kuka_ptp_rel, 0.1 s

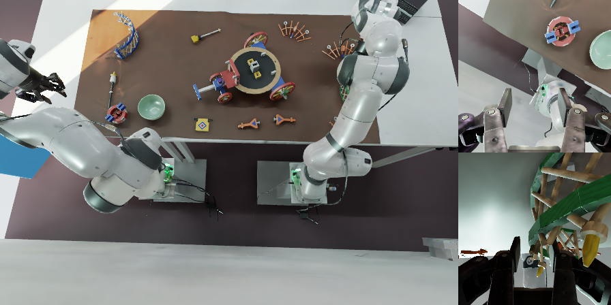R joints -9 41 -17 -77 8 72 -7, 486 -585 72, -66 25 -71, -34 -94 -1, 36. L joints 40 -46 7 -129 4 84 19, 168 650 367, 1 0 -100, 51 -86 1, 55. Camera -219 11 1142, 25 1 -97, 3 -100 0

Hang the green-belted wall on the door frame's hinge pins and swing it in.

R: PTP_REL {A1 0.05, A2 -0.15, A3 0.00, A4 -0.50, A5 -0.03, A6 0.35, A7 -0.02}
R: GRIP(35.9)
L: GRIP(54.7)
